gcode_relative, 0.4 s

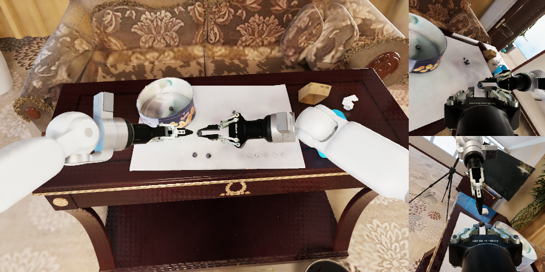R 655 36 122, 21 94 -27, 84 -3 54, 13. L 642 75 141, 41 -77 -49, -44 -63 64, 24. Camera 86 58 765, 66 -3 -75, -5 -100 0

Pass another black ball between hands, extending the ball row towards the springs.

T1 G91 G1 X0.3 Y-17.3 Z-16.4 A-4.3 B8.1 C-6.5 S0.0
T2 G91 G1 X39.9 Y26.1 Z-2.1 A6.3 B-1.6 C1.9 S25.0
